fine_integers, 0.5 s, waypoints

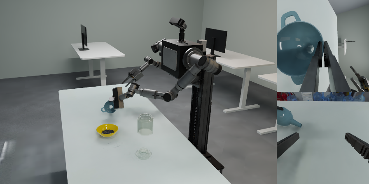R 316 -398 187, 80 1 -60, 0 -100 -1, 92. L 503 -195 130, 26 -86 -44, -7 -48 88, 3. Camera 953 1673 902, -33 -88 -34, -94 35 0
31590,-39758,18653,-28016,48,-14006,9200,50291,-19503,13022,20450,899,3211,337

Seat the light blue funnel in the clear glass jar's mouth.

31705,-39584,18742,-28005,43,-14006,9200,48165,-9069,19122,20258,-5665,4821,0
